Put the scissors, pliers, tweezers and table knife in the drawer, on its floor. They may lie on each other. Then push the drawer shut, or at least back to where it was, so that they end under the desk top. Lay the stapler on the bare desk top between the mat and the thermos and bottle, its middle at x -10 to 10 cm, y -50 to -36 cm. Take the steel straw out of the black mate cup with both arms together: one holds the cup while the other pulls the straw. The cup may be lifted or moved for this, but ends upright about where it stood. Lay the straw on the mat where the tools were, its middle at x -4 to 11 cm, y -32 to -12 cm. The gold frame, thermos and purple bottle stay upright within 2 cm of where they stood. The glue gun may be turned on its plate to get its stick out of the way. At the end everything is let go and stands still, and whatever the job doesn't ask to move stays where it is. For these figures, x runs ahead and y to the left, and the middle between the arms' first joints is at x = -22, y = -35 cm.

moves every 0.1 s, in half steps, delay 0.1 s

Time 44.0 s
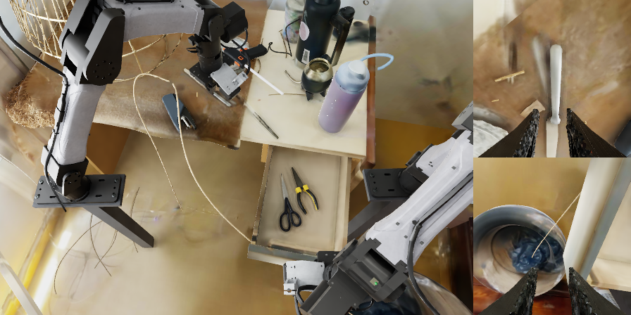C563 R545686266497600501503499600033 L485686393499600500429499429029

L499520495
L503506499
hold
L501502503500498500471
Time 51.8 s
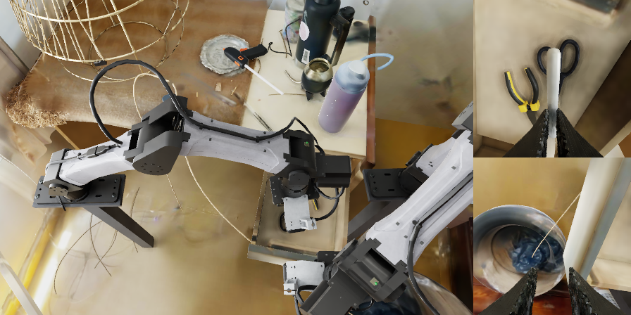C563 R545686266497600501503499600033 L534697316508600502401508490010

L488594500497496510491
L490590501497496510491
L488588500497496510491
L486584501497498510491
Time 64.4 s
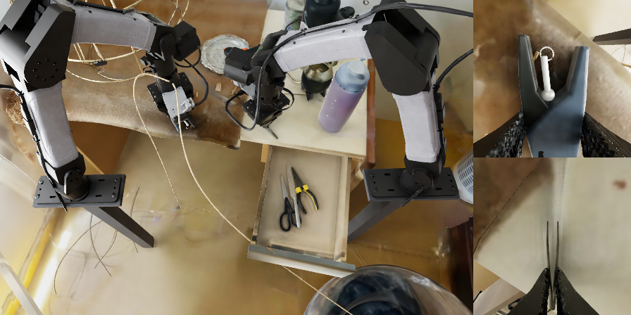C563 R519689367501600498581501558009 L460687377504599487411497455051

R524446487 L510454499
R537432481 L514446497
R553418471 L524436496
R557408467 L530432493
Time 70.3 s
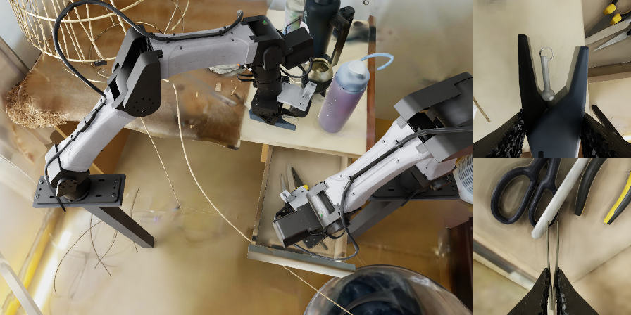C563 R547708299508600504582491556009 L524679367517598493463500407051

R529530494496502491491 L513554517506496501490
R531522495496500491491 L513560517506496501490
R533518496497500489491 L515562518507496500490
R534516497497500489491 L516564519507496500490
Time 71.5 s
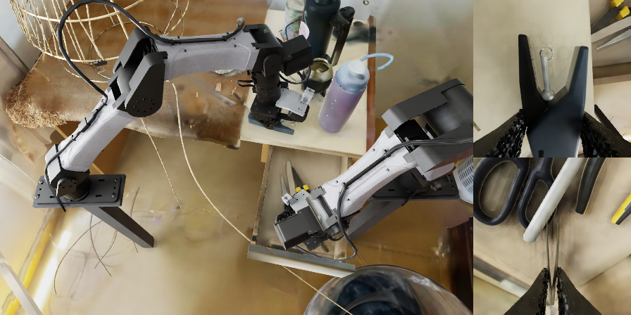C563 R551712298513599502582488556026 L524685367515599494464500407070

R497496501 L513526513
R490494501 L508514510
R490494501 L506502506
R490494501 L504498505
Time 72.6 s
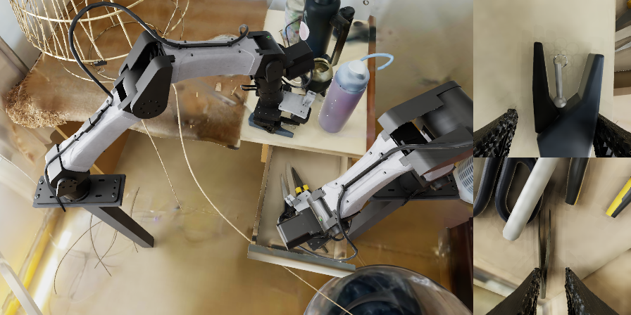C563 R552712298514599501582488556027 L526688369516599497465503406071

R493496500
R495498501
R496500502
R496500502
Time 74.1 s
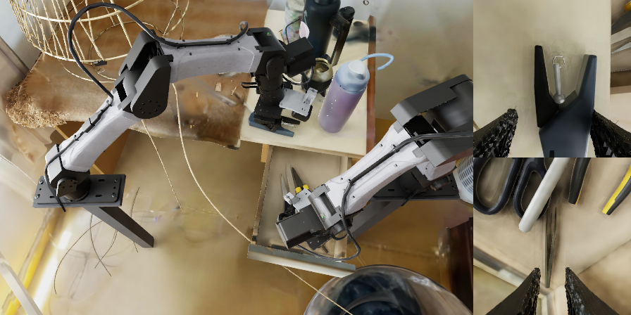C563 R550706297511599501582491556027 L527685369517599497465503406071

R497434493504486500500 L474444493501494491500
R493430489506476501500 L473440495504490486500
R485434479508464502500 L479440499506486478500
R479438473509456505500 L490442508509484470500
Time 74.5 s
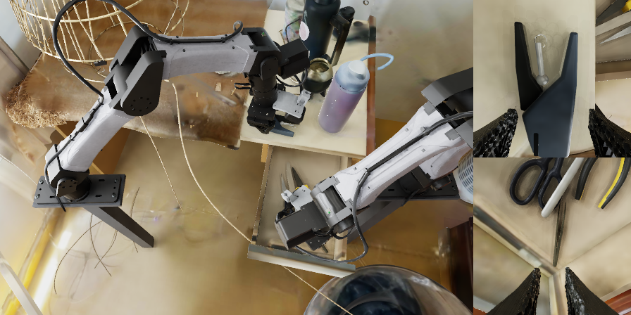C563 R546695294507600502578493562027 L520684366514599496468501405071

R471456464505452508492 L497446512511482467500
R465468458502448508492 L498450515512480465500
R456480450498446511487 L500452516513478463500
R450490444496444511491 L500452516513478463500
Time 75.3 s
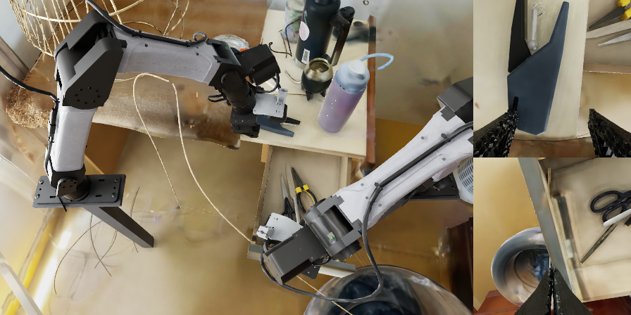C563 R532687279494600500542502591000 L512684364532595504486509401071

R452566464504460512500 L497448521517476461500
R454578475508466514500 L497448521516474458500
R461570488506474513500 L498446522516474458500
R467556496506478513500 L500446523517474456500
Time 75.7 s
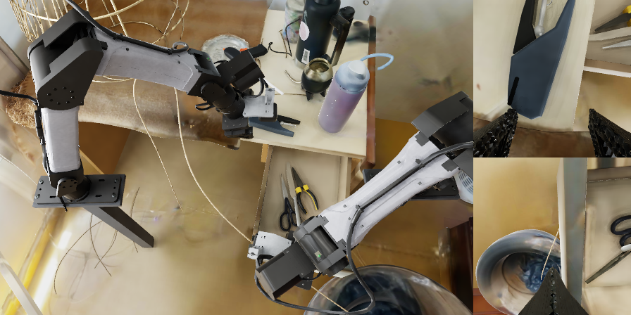C563 R528696277492600503527499596000 L508684364541591511497513401071

R478538510503484511500 L502446524517476456500
R491532523503488507500 L503446523517476456500
R503532542501492503500 L504444524517478456500
R506526552 L504442524515480455500
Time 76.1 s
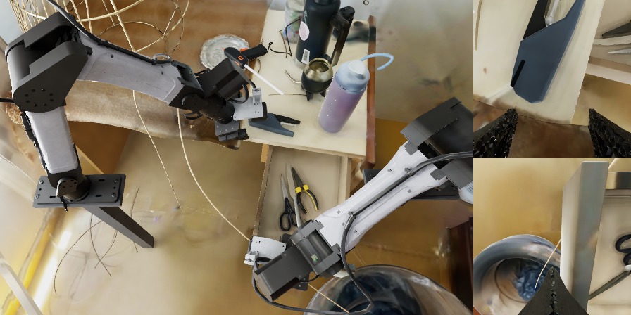C563 R527699278489599504521498598000 L505684364549585518508517402071

R503516565 L507442523515480455506
R507508577 L507442523516482454506
R514508593 L506442525516482454506
R520512603505496499500 L506440525516482454500
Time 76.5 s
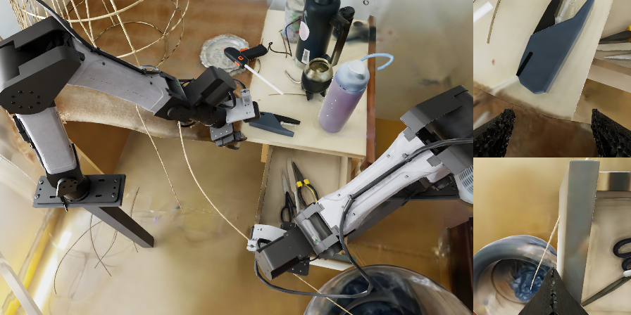C563 R527699286487599501522502598000 L503685364557578524517517403077

R523514605505496499500 L508436526516484454500
R525514606505494499500 L510432527516484454500
R524512603504494500500 L510432527516484454505
R523512601504492500500 L508432526516484454505
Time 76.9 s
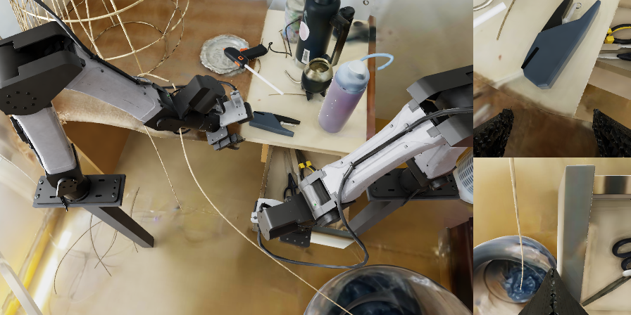C563 R530699301488599501523502597000 L502685364564571529524517404081

R523512598504492500500 L508434526515486455505
R522512595503492502500 L506434525515486455500
R522512595503492502500 L506436525515486455500
R522512595503490502500 L502442524514486457500
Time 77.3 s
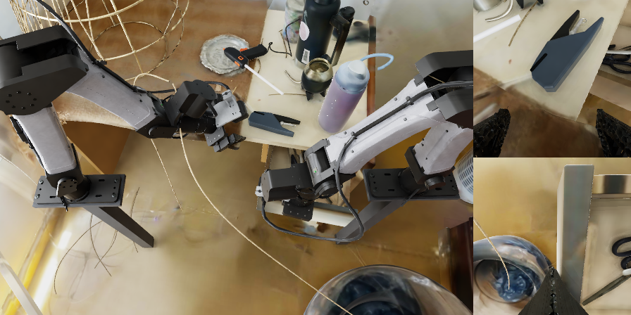C563 R533699316488599502524501597000 L502683365572561534530517406085

R522512595503490502500 L498448522512486461505
R521510592503490502500 L497456521511486462505
R516510563503490502500 L496462519509488470500
R513510557502490504500 L496464519510488471500
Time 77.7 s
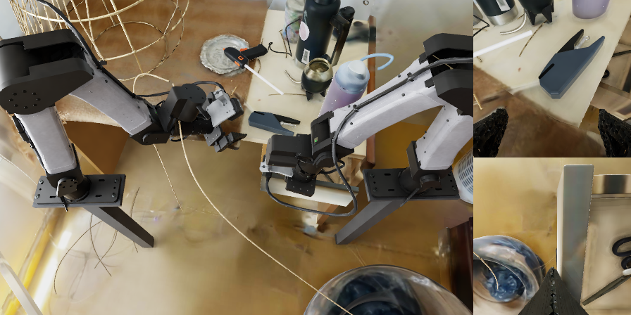C563 R536699329489599502524501597000 L502682366577552538535515408089

R513510552502490504500 L496460519510488471500
R514510555502492504500 L492464516509488473500
R513510545502494504500 L492466514509490477500
R511510537502494504500 L494464513509490477500
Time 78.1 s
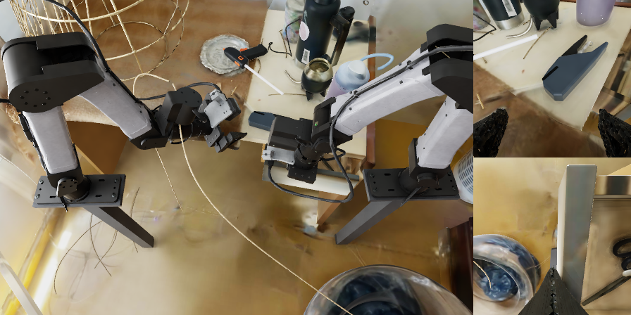C563 R538699336489599501523501597000 L502681366579547540539514409089

R509510531502492504500 L493464512508492479500
R509510531501494503500 L491468511507492481500
R510510530 L490470508507492481500
R509510528 L492470509506492483500
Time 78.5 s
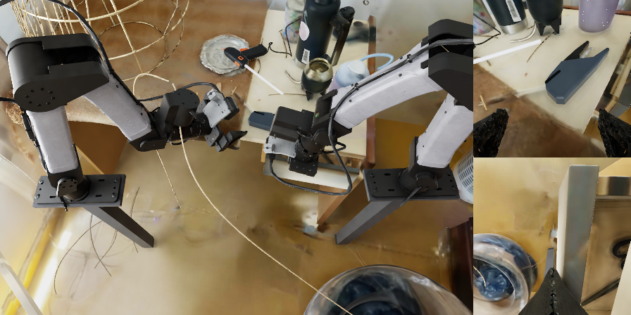C563 R538699340489599501521501598000 L502680367580543542540513409089

R506510525 L490472508508492484500
R506510525 L490470508508494484500
R503510525 L490472508508494484500
R504510521 L494474506506496487500
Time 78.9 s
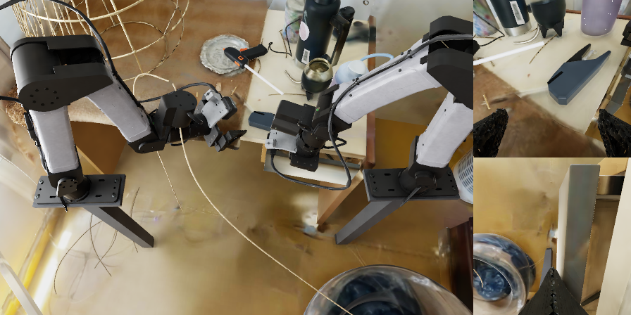C563 R539699343488599501521501598000 L501680367580540544542513410089

R502510515 L499476509504496489500
R500510512 L500482507502498492500
R499510509 L500490504
R499510509 L499496502
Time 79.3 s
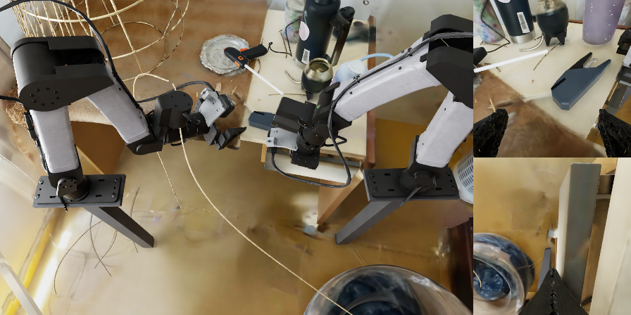C563 R539699344488599501520501598000 L501677368582535546544512411089

R500510507
R501510505
R501508503
R502508501
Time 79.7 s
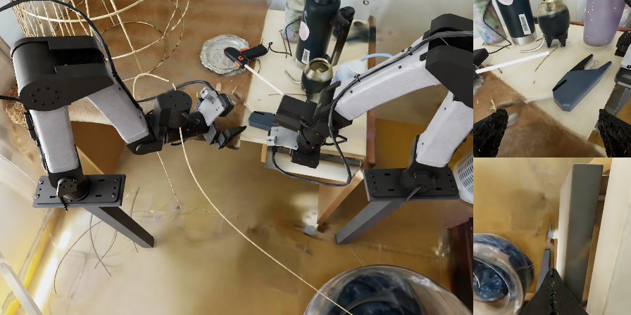C563 R539699344487599501520502598000 L501677368582535546545512411089

R502506501
R502504501
R502502504
R502502504
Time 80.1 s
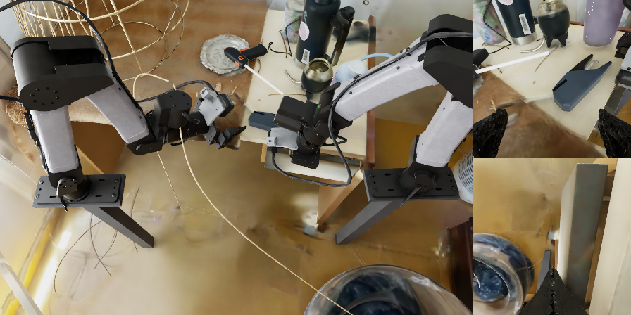C563 R539700344487599500519502598000 L501677368582535546545512411090

R502502504
R502500504
R502500504
R502500504
R502500504
R502500504
hold
R502494501
R501488498
R500476493
R497464489
R494446491504506498500
R488430493505508499500
R477418503507516497500
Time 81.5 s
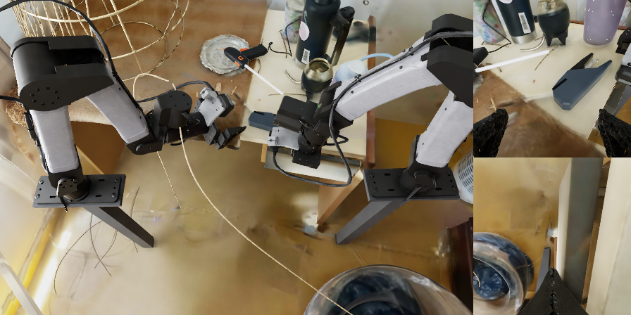C563 R541698345490599503522499597000 L501677368581536546544512411090

R472416509508522495500
R471416520507528492500
R477418519503530490500
R488430523499528490514
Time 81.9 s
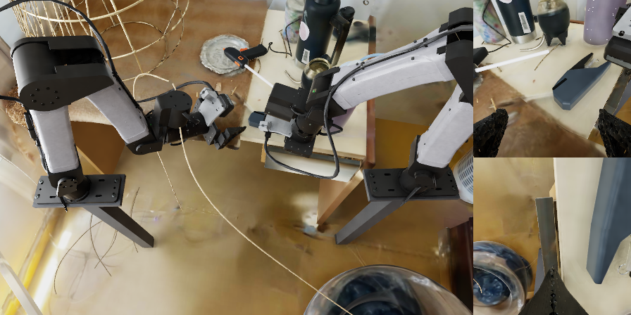C563 R535687351492599513533490594000 L501677368581536546544512411090

R495442527496528488507
R503456542494524487508
R502460548492518490500
R500464551492514493511
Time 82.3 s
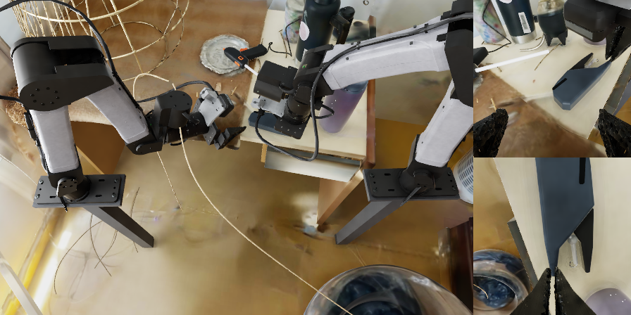C563 R534680362499599517546485588010 L501677368581536546544512411090

R497466552491510495508
R492470551491510495508
R492472551490510497500
R491474553490514497500
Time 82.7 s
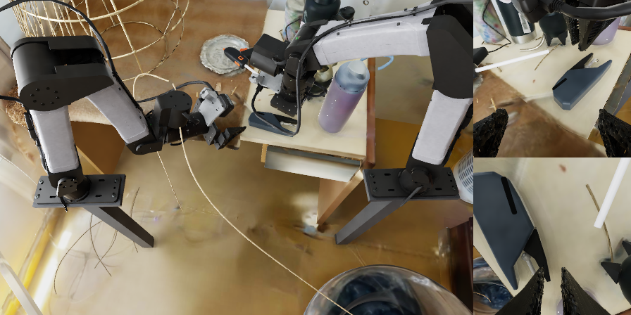C563 R534677375504598518555483582021 L501677368581536546544512411090

R492476551491516495500
R491480553491518495500 L511496504501498498500
R492484551491522495500 L520494510499496497500
R494486552491524495500 L542488519499494495500
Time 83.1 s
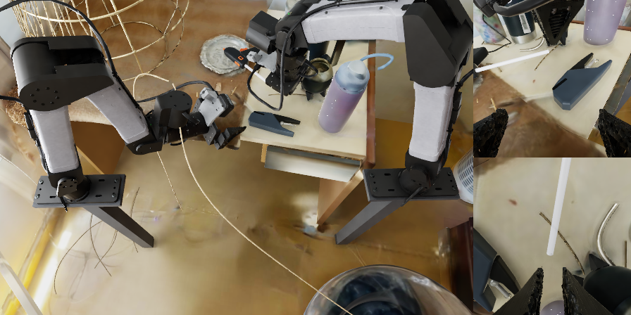C563 R533676389509598518562480576021 L501677368581536546545512411090

R494488552491528495500 L565484528498490492500
R492492551493528496500 L577488535497488493500
R492494549492530498500 L575506534495486497500
R492498549492530498500 L574522528492488502500
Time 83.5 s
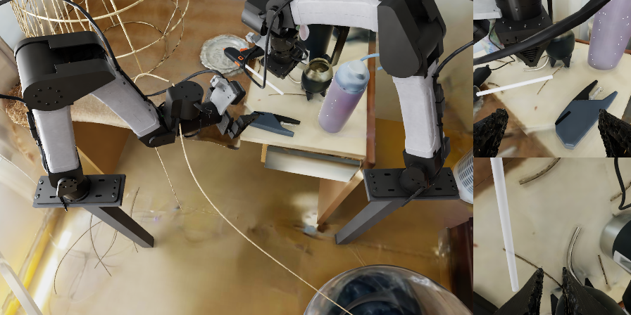C563 R533677403515597518572477565021 L512669374582528550549509414090

R492500549492530498500 L572526527491488504500
R493504547490530497500 L573524530492488502500
R493504543490530497500 L575522531492488502500
R496500514489520498500 L575526531491488504500
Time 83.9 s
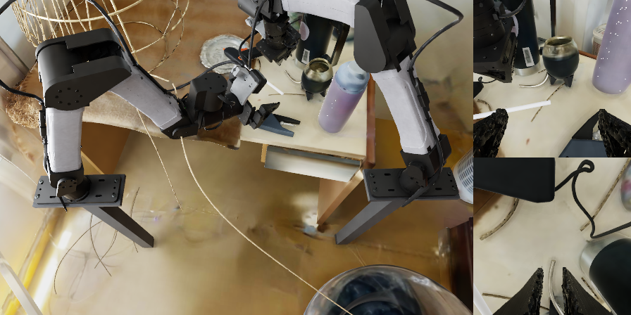C563 R532680418519597518581475553021 L524667380581526553554505416090

R498494485488512497500 L575528531492488505500
R498488464487506499500 L570530528492490505500
R488486465489502503500 L559534522493492508500
R486488468491502504500 L548540517495494509500
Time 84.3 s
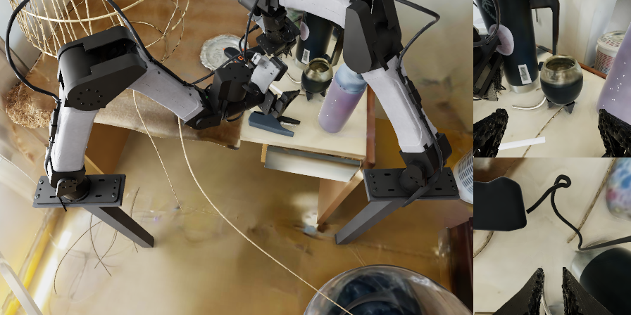C563 R533681420522596516583473549021 L535664386579525556557501418090

R484488469491500504500 L533542508495496509500
R486488473491500504500 L529542506495496509500
R485490479492500505500 L529542506495496509500
R483494482494498506500 L532536505496496507500
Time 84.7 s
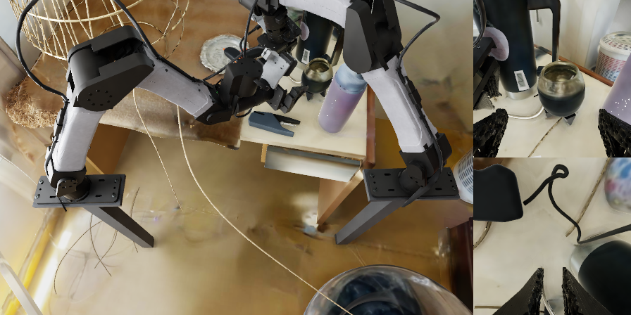C563 R534679418523596513584474548021 L539664388578526557558501419090

R485500486495498504500 L530536504497496505500
R489502491 L527538502498496508500
R495500497 L527540502498496508500
L527540502498498508500
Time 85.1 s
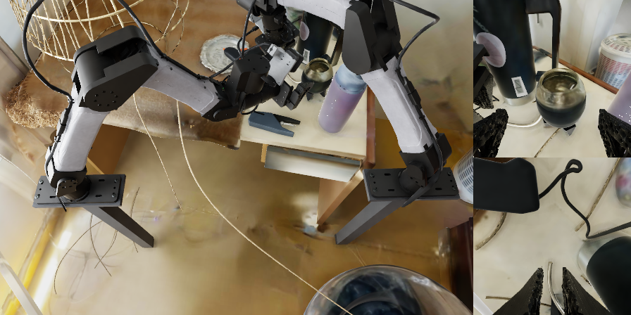C563 R532679416521597511584476549021 L542663389578526557559500419090

L525540501497498505500
R500500504 L520542498497498505500
R500500504 L514542497498498508500
R500500504 L512540496498498508500
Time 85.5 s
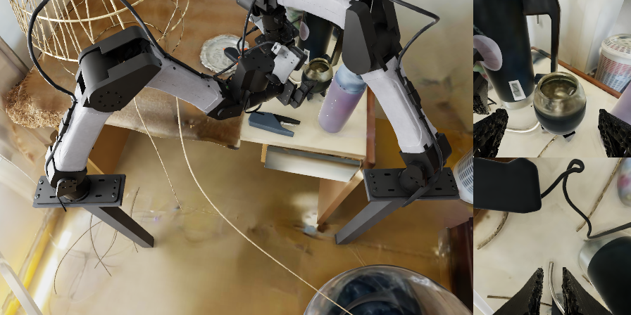C563 R532679416521597511584477549021 L544663390578526557559500420090

R502502501 L512538496499498506500
R503504502 L514536497
R502504501 L509532496
R502504501 L505522496
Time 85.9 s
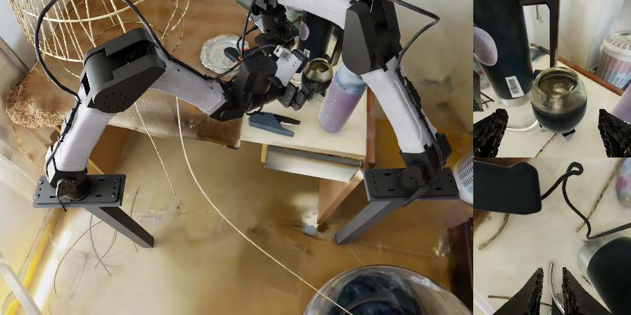C563 R532679416520597512584477549021 L545667390577528557560501420090

R502504501 L502506501
R502504501 L502496501
R502504501 L502496501
R502504501
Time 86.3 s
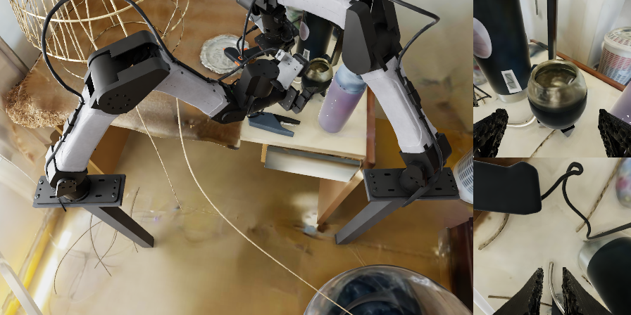C563 R532679416520597512584477549021 L545668390576529558560501420090

R502504501
hold
R502504501 L507502504
L515504507
L524508510
L529516513500504500500
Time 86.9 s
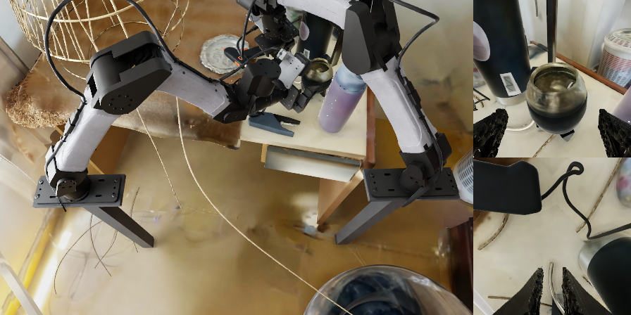C563 R532679416521597511584477549021 L547668391577527558560501420090

L528520515
L528524515
L524524514500500504500
L524522514
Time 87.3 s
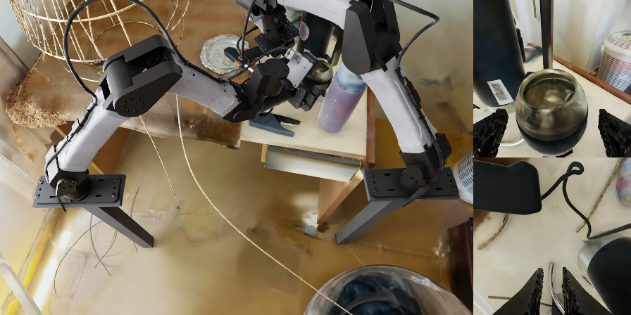C563 R532679416521597511584477549021 L553670393577526558560500420090

L520522514500498504495
L513522517499496506495
L506518513499496506500
L503518514499496506500
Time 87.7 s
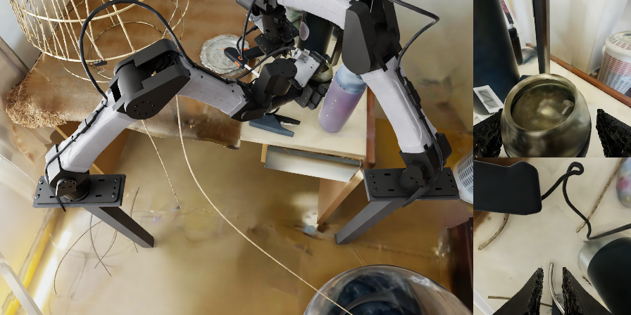C563 R532679416520597511584477549021 L556672395576526559561501421086

L503518514498496503500
L503516514
L503518514498496503500
L506518513500496504500
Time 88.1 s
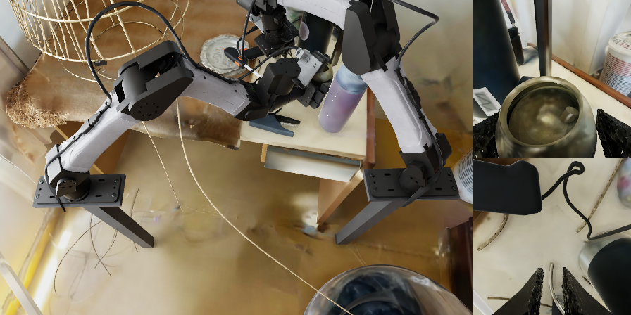C563 R532679416521597511584477549021 L557672396575526560563500422085

L504518512
L499516509
L497514505
L498512503
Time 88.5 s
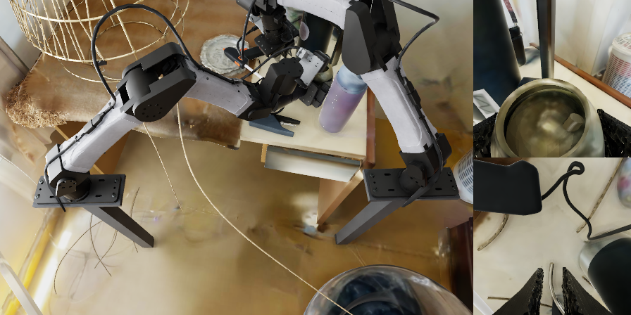C563 R532679416521597511584477549021 L558673397574526562564501423085

L499512502
L499512502
L499512502
L500510500
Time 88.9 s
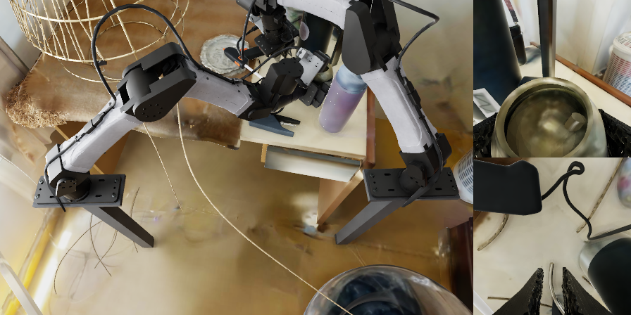C563 R532679416521597511584477549021 L558674397574527562564501423085

L501506498
hold
L501496498
L501494498
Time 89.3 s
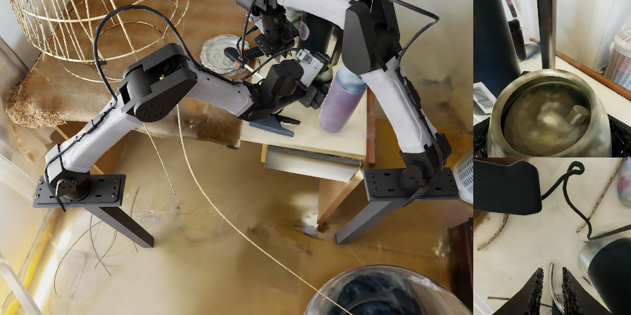C563 R532679416521597511584477549021 L558675397573528562564502423085

L501494498
L501494498
L500496500
L500496500
L500496500
L501496498
L501496498500500500465
L501496498500500500465
L500496500500500500473
L499496502500500500473
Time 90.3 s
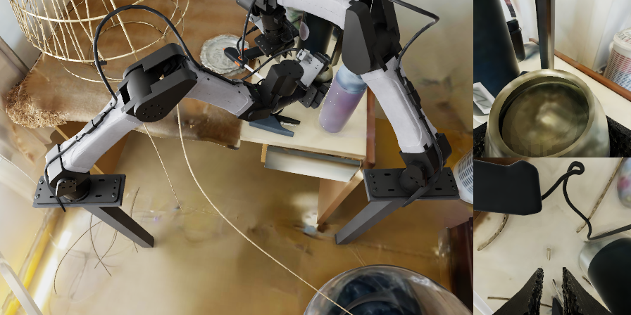C563 R532679416521597511584476549021 L558675397574528562564502423078

L499496502500500500473
R506502494497500498500 L500496500
R509506489495502497500 L500496500
R515512479490502494500
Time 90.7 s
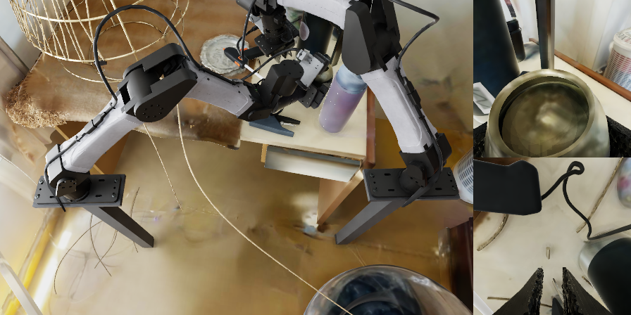C563 R532679416521597511584476549021 L558675397574528562564502423078

R521516468485504491500
R521516468485504491500
R522516467483504490500
R519514472486504492500
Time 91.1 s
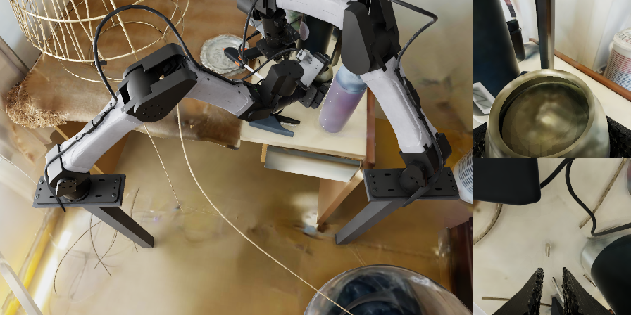C563 R534682414524597507583475550021 L558675397574528562564502423078

R516512477490504494500
R514510480490504497500
R509508485492504498500
R507506488
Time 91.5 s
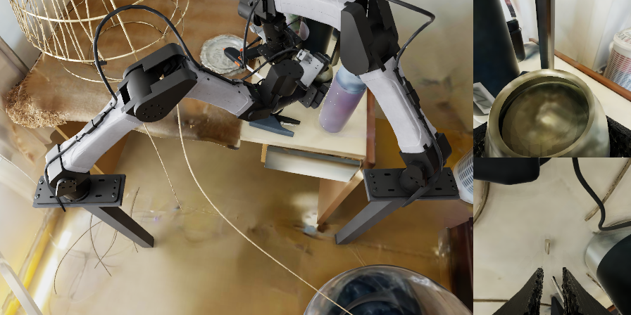C563 R536684412527596504582475551021 L558675397574528562564502423078

R506510490
R506514490
R502512497
R500512500
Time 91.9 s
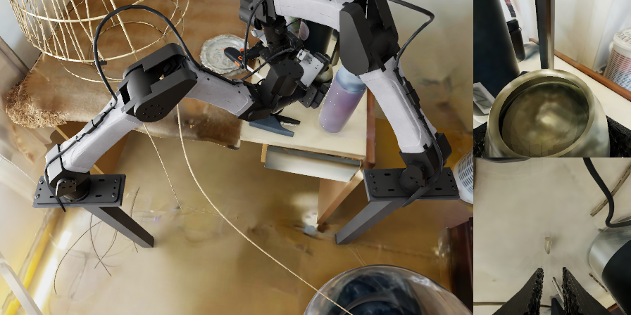C563 R537687411529596502582474551021 L558675397574528562564502423078

R502512501
R502510501
R502506501
R502506501
